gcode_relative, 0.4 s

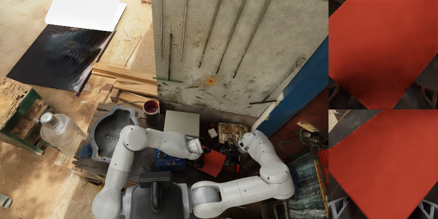R 253 -389 133, -15 50 -85, 96 27 -1, 48. L 260 -251 140, 6 -33 -94, -98 -18 0, 56. Camera -99 -34 1329, 52 -1 -86, -4 -100 -1

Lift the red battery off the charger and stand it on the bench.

T1 G91 G1 X-1.4 Y-4.4 Z-21.0 A-0.5 B0.3 C-0.1 S37.2
T2 G91 G1 X0.4 Y2.9 Z-22.2 A0.9 B-0.1 C-0.2 S45.4
